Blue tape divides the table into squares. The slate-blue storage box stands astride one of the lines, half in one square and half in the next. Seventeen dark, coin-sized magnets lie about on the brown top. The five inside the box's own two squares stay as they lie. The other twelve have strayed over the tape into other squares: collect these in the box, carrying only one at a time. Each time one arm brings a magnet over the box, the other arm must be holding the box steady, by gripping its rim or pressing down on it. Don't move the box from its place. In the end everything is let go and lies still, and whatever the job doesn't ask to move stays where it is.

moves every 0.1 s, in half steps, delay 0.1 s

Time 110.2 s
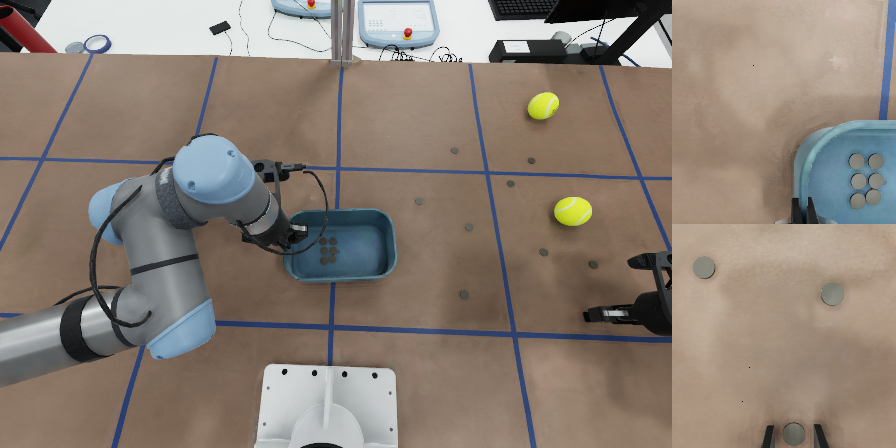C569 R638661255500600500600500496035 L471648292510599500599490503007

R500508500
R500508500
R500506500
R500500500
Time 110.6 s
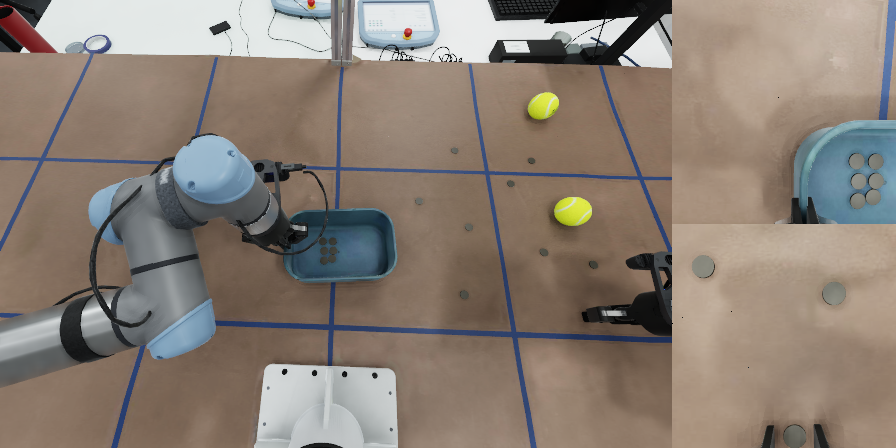C569 R638661255500600500600500496035 L471648292510599500599490503007

hold
R500498500
R500496500
R500494500
R500494500
R500494500
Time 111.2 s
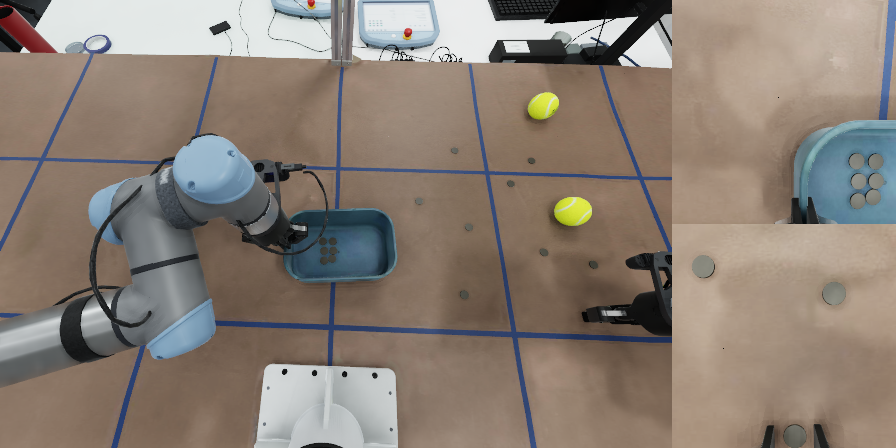C569 R638661255500600500600500496035 L471648292510599500599490503007

R502498500
R504500500
R504500502
R504502502
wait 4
R500500502500502500465
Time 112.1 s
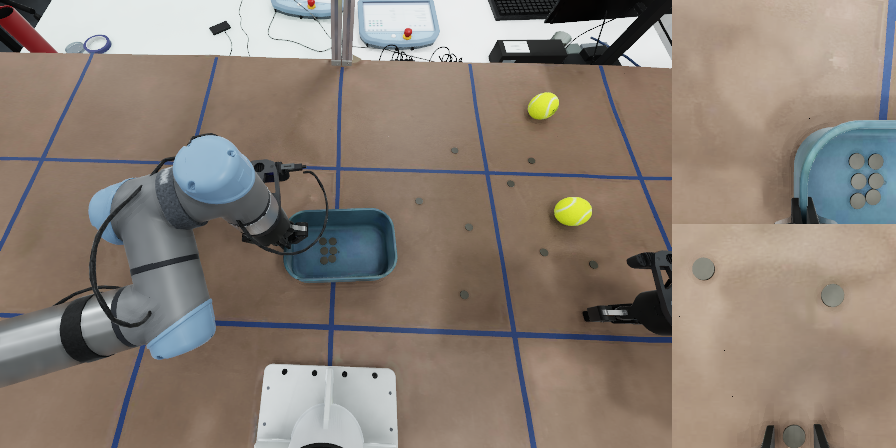C569 R638661255500600500600500495035 L471648292510599500599490503007

R500500502500502500465
R498500502500502500465
R500500504
R490468504500500500478
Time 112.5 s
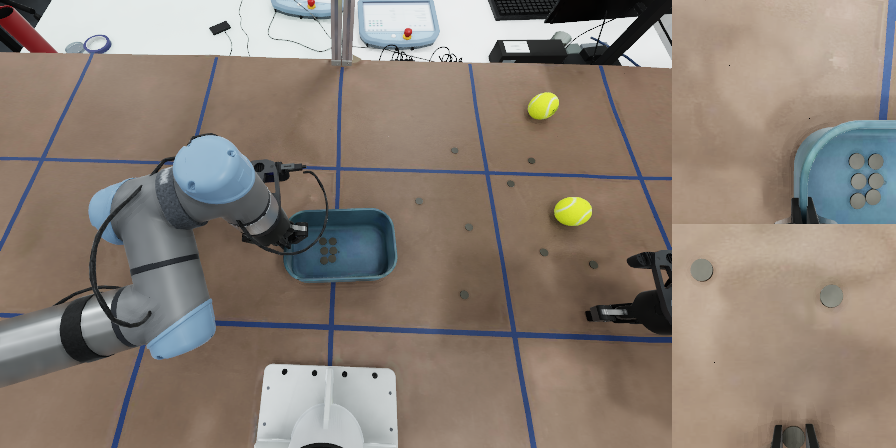C569 R638661255500600500600500495020 L471648292510599500599490503007

R480436507500500500483
R439410519500498500483
R407394529500498500483
R378388540
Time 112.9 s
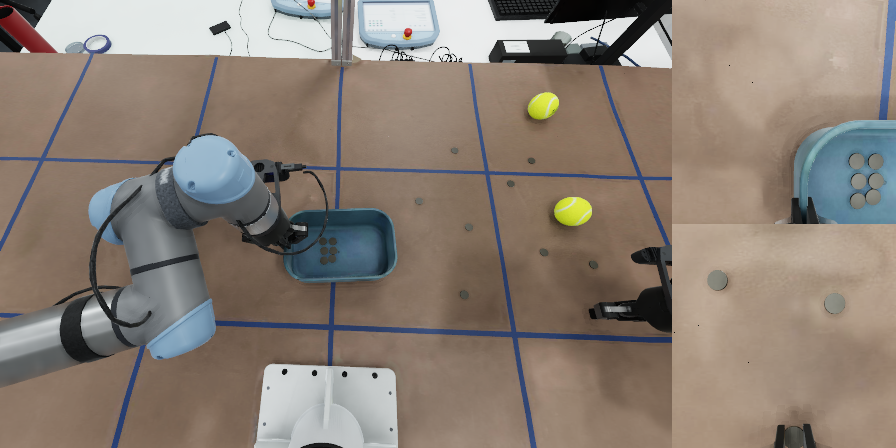C569 R636655257500600500600500495018 L471648292510599500599490503007

R356386547
R384412538
R380410538
R376410540
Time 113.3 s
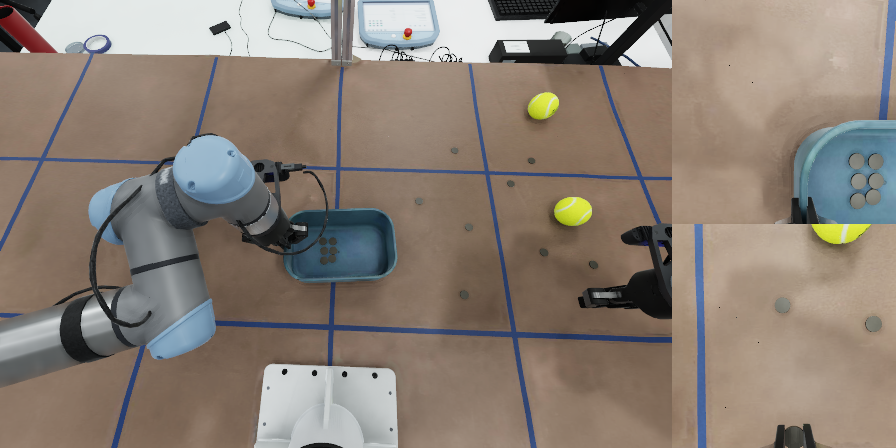C569 R621643262500600500600500495018 L471648292510599500599490503007

R362402545
R390420536
R384416538500496500490
R378412540
